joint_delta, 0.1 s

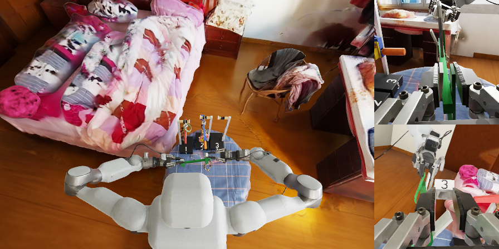R joints 20 19 -85 94 68 47 -54, 387 -112 322, 4 100 -7, 95 -2 30, 22. L joints -20 -26 95 -103 -76 -33 41, 368 39 274, 10 -99 -11, -99 -11 10, 17. Camera -100 -13 1442, 53 2 -84, 2 -100 -1

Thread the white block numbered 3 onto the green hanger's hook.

R436500560507489500518478 L500500500500500500500483
